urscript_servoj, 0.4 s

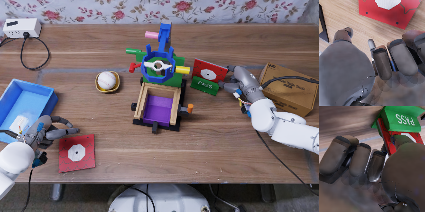R joints 9 -60 -108 -86 38 -1 -35, 668 -248 64, 38 54 -75, -82 57 0, 6, tips -41 -153 229, -40 -166 229, -19 -143 134, -1 -140 129, 18 -149 122. L joints 71 66 4 -128 -35 54 11, 474 283 82, 12 -62 -78, 55 69 -47, 39, tips -61 141 227, -60 189 227, -29 149 127, -8 150 123, 8 157 114. Camera 149 -4 863, 46 -1 -89, -4 -100 -1
servoj([0.1516, -1.0406, -1.8835, -1.4988, 0.6601, -0.0216, -0.6055]) # right
rq_move(240) # right
set_thumb([-0.041, -0.153, 0.229]) # right
set_index([-0.040, -0.166, 0.229]) # right
set_middle([-0.019, -0.143, 0.134]) # right
set_ring([-0.001, -0.140, 0.129]) # right
set_little([0.018, -0.149, 0.122]) # right
servoj([1.2448, 1.1548, 0.0747, -2.2361, -0.6086, 0.9422, 0.1924]) # left
rq_move(149) # left
set_thumb([-0.061, 0.141, 0.227]) # left
set_index([-0.060, 0.189, 0.227]) # left
set_middle([-0.029, 0.149, 0.127]) # left
set_ring([-0.008, 0.150, 0.123]) # left
set_little([0.008, 0.157, 0.114]) # left

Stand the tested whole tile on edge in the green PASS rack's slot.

servoj([0.1367, -1.0226, -1.8837, -1.4663, 0.6567, -0.0046, -0.6095]) # right
rq_move(255) # right
rq_move(143) # left
